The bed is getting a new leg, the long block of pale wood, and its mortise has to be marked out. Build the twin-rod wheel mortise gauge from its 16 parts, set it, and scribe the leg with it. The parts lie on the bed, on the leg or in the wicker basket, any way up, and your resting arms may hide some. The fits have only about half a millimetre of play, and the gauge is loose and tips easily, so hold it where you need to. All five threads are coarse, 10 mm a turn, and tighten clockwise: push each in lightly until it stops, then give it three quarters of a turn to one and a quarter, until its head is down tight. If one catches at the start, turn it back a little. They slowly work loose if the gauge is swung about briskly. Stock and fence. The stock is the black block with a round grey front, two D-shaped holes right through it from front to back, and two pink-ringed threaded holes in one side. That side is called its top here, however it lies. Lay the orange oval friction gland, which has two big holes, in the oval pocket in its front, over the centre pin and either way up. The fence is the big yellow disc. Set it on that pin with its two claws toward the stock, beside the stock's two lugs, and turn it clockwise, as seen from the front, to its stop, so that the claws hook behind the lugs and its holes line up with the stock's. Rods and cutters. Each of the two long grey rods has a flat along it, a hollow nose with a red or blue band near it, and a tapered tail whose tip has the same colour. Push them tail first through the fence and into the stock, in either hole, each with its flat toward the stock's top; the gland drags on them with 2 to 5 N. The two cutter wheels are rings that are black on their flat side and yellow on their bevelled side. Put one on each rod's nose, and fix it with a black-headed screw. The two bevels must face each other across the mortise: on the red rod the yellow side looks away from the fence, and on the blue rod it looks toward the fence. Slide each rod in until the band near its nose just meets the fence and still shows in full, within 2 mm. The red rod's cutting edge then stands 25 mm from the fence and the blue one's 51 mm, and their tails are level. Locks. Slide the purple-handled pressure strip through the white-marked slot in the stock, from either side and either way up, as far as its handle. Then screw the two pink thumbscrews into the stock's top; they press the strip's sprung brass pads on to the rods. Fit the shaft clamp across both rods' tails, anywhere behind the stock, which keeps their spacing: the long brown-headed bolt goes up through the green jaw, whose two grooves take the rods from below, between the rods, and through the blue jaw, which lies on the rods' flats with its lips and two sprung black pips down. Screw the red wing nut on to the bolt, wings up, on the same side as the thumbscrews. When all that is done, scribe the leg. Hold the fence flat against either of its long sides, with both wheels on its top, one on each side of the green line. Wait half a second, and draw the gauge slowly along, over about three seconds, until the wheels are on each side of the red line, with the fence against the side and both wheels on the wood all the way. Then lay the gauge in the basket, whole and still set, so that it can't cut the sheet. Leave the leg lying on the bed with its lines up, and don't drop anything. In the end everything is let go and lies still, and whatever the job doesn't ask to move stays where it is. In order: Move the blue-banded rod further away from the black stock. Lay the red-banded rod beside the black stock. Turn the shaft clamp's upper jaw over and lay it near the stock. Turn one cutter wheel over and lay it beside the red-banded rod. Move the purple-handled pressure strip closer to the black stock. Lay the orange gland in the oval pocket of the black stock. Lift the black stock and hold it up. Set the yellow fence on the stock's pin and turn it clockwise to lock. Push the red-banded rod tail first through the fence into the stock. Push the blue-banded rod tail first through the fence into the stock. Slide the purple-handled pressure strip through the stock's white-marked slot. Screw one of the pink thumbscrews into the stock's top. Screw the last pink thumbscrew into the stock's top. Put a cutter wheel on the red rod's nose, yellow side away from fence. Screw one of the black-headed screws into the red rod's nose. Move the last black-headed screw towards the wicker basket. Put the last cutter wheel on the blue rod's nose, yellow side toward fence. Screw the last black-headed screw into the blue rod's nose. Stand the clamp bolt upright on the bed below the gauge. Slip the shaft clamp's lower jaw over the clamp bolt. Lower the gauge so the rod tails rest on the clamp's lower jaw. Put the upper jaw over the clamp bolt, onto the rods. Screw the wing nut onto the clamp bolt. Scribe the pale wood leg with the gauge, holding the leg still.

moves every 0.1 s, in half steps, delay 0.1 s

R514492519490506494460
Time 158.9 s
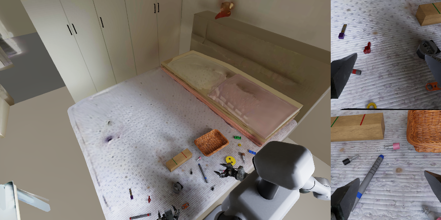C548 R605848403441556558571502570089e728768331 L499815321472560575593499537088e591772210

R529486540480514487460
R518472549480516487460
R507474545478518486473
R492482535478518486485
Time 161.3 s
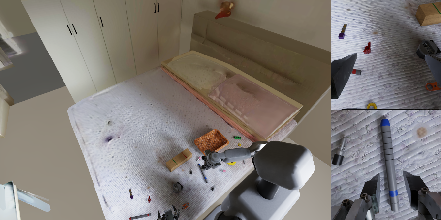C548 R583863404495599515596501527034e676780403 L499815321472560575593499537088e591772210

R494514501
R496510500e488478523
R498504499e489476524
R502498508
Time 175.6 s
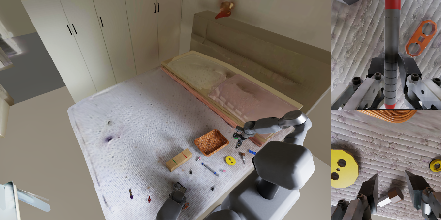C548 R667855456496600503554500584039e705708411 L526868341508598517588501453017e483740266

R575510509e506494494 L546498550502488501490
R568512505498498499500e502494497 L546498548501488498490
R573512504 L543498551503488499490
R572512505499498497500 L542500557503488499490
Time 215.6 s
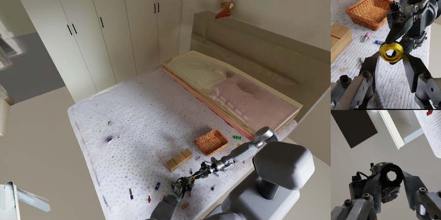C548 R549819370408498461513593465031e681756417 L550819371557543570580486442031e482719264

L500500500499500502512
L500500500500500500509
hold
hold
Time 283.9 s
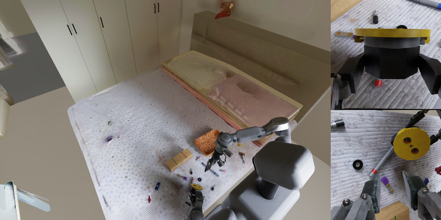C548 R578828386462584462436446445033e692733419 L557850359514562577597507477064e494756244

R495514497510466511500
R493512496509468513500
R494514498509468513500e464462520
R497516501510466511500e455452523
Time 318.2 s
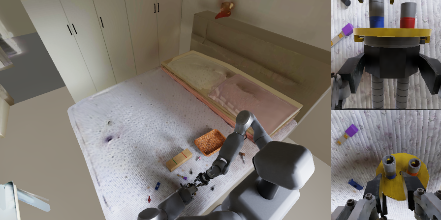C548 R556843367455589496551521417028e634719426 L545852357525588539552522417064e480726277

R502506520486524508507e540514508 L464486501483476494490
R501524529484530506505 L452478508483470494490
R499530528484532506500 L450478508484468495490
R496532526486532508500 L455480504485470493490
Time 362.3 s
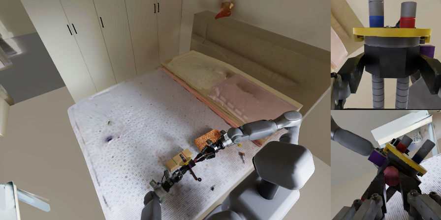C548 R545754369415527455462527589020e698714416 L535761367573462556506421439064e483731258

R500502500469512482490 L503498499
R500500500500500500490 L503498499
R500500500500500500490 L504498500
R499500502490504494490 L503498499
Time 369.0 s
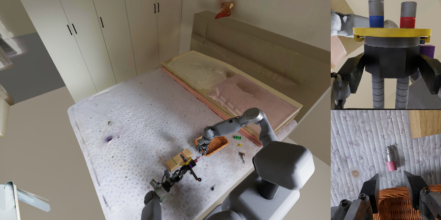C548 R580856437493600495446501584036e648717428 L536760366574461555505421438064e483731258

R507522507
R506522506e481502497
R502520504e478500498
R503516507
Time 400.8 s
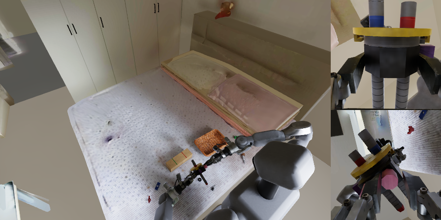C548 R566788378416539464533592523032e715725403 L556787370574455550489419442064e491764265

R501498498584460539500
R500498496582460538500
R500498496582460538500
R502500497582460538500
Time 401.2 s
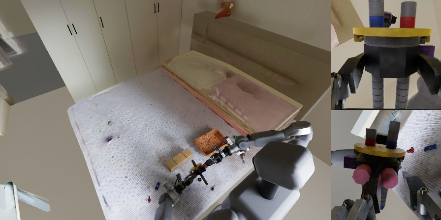C548 R566788378415538463493560580032e715725403 L556787370574455550489419442064e491764265

R502500497582460538500
R502502497584460536500e505512496
R502502497584460536500e505514496
R503502499582462538500
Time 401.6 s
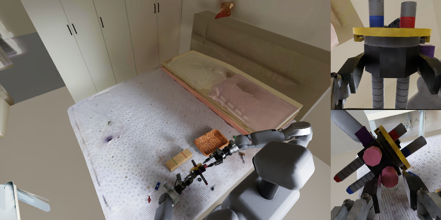C548 R566788377415538462457493590032e715726403 L556787370574455550489419442064e491764265

R504504500584462536500
R504504500548478518500
R502502501508496503500
R501504503500500500473
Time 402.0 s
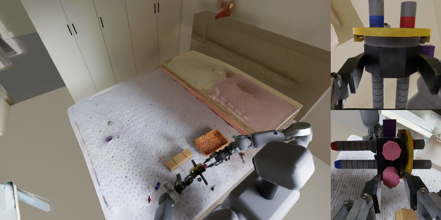C548 R566787377416538462446447566032e716727403 L556787370574455550489419442064e491764265

R501504503501500498473
R503506502501500498481
R503504502501500498486
R501504503501500498486
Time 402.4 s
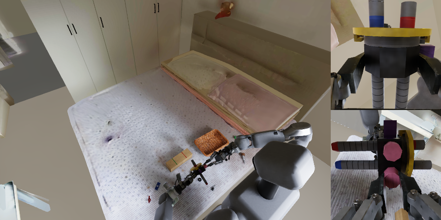C548 R566787377416538461446447566020e716727403 L556788370574455550490419442064e491764265

R501504503501500498486
R501502503
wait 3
R500502500
R498502499
R498502499471514489490
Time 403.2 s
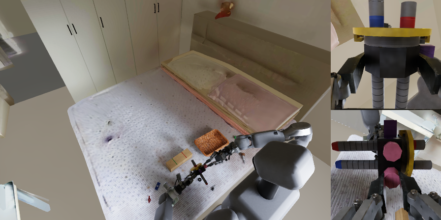C548 R566788377416538461446447566020e716727403 L556788370574455550490419442064e491764265

R498500499442528475490
R499502497435530471490
R499502497437530472490
R499502497437530472490
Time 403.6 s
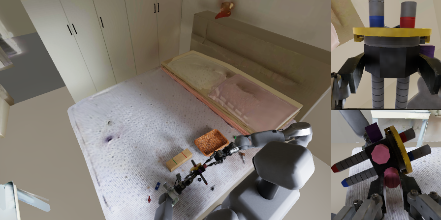C548 R566788377415538462455488589020e716727403 L556788370574455550490419442064e491764265

R499502497435532471490
R499502497452524479490
R501502498468516487490
R501502498470514488490
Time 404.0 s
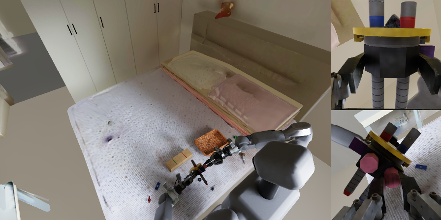C548 R566788377415538464475532591020e716727403 L556788370574455550490419442064e491764265

R500500500500500500490
R500500500500500500490
R500500500490504496490
hold
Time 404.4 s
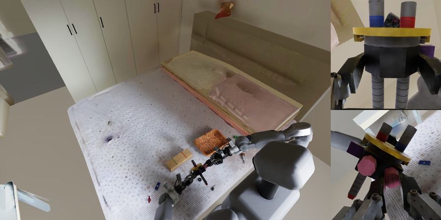C548 R566788377415538463480540589020e716727403 L556788370574455550490419442064e491764265

hold
hold
R500500500500500500514
R500500500500500500512
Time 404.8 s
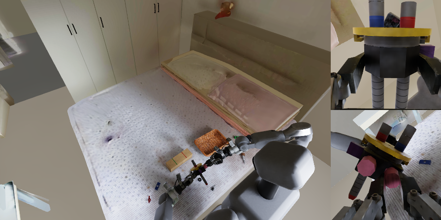C548 R566788377415538463480541589021e716727403 L556788370574455550489419442064e491764265

R500500500500500500509
L497502501
R499498497 L497504501
L497504501
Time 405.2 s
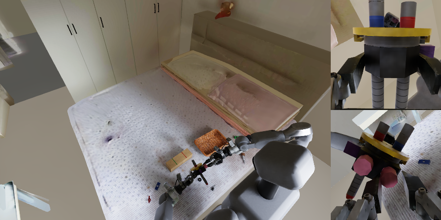C548 R566788377415538464480541589030e716727403 L556787370574454550489419442064e491764265

hold
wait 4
R517492506
R534484514
R539482532
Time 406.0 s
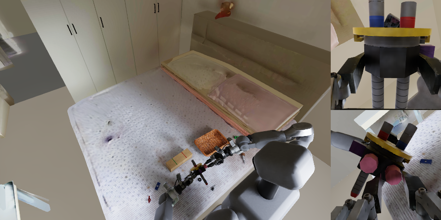C548 R568787377415538463479542589030e717726401 L556788370574455550489419442064e491764265

R536482540
R514496561506502494517 L505500510504500512490
R494508577510502488517 L512502522506498525490
R487504565508500491512 L510496525507498523490e498496496
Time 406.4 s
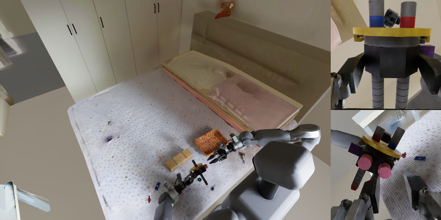C548 R574786385417541463481541589039e721724397 L557789371576459550495419441064e491763265

R492512561509498489500 L509498523507498519490e502502497
R498526567512496484500 L510506525506496520490
R496526573513496482500 L514508523508498521490
R507528568515496481500 L513506525509496523490
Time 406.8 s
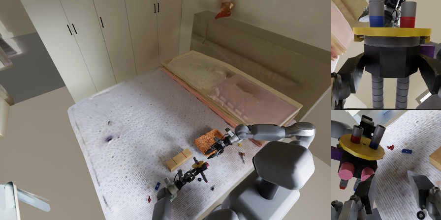C548 R573790397423552464482536591047e717725402 L559790376581469549509422438064e491762266

R516532565516494482500 L513512527509494523490
R521532561515492484500 L514512526510496521490
R527534558513492482500 L514514526510496521490
R535536553513494482500 L513516527510494521490
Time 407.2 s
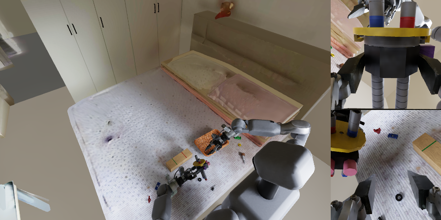C548 R577797409433566466481529594047e712726406 L562794381584480550523430433064e490762267

R539536551513494482500 L513518527510494521490e505510503
R544536547513492482500 L514520526512494519490e507514504
R547536546512492484500 L513520527513492517490
R548536544512494484500 L514526526511492516490
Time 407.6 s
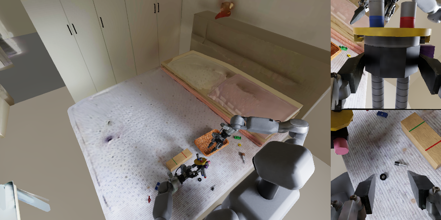C548 R586805418444577469478522595047e710726408 L564799386584489553537440429064e490763269

R528520527506498490500 L509512515506494509490
R530518524505496492500 L511516516508494510490
R545530533510492488500 L512528522511492516490
R553534540511492486500 L514534526513492517490
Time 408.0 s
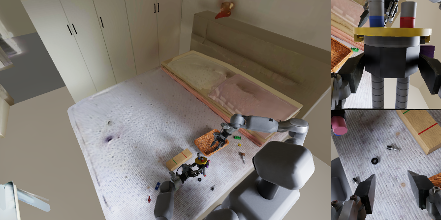C548 R594811424453584472475518595047e710725408 L566803390582494557546450427064e491764270

R532518525507496493500 L510520514508496510490
R533518526507498493500 L511524516506494509490
R548528533510494488500 L511536524510490514490
R556534538511494486500 L517542525513490513490e519532507
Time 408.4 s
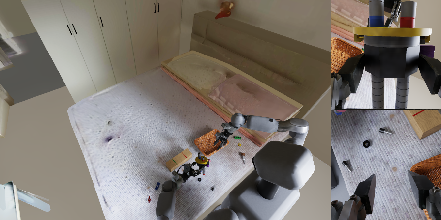C548 R603816429461589476471513595047e710725408 L568809394580498560555461426064e492767272

R533518526505496492500 L510528514509494508490e515524502
R534518524505496492500 L505528518509492508490
R547526534509494489500 L505538529513488513490
R557532534510494488500 L512546529515488514490
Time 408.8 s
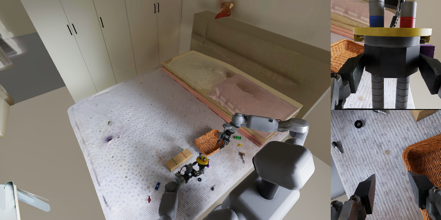C548 R612822435469593479468510594047e711725408 L570816398576499564562472426064e495772273

R537520524507498493500 L509530515507492507490
R535518522504496493500 L508536514508492505490e524532503
R551526532509492489500 L509548523514490511490
R559532537510494488500 L513560527514488511490
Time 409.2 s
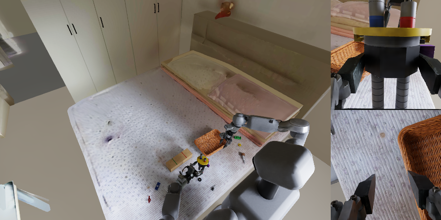C548 R621827440476596484464507593047e711725407 L573824402573499569568484428064e499777275

R537518521504498493500 L504534519508492505490
R538520522504498493500 L501514506e520522494
R552528530507494488500 Le516516486
R564534533509494486500 L498496503
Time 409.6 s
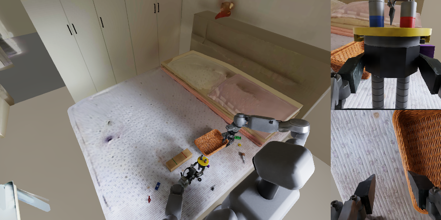C548 R629831446483598488460504592047e712725407 L574830404570499571571490430064e503783277

R538522519504496493500 L500496504
R539522520504496493500 L500496504
R552528530509494489500
R562534532509494486500 Le514512490
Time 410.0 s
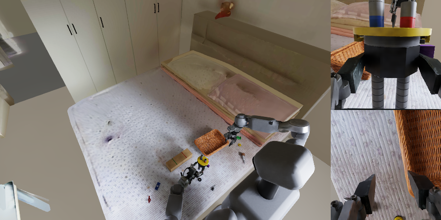C548 R638836451490599492456502590047e712725406 L574830405570499572571490430064e504784276

R540522518504498493500 Le515514488
R539522520504498493500
R552528530507494488500
R561534534509494486500
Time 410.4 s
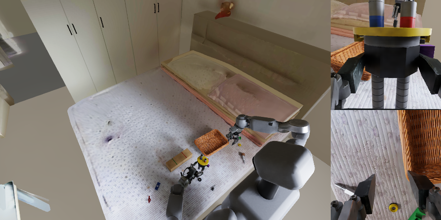C548 R648841456497600497452501588047e712725406 L574830405569498572571490431064e506785275

R536522518504496493500
R539522517504496493500e502512497
R552528530507494488500 Le514512490
R562536532507496488500 Le515514491
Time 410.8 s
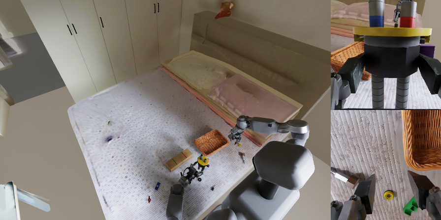C548 R657846462504600502448500586047e712726406 L574830405570499572571490430064e506785275

R538522519504498493500
R540524516505496492500
R551530525509492489500
R562538525507494488500
